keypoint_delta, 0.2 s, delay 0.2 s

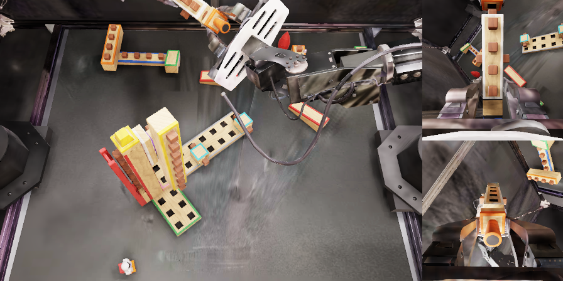R 10 436 421, -45 39 80, -57 56 -60, 31. L -60 479 529, 74 64 -19, -61 53 -60, 31. Camera 729, 0 91 41, 100 0 0

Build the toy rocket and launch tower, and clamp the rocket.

R497501502482517482518483519 L500500500519484518481516482
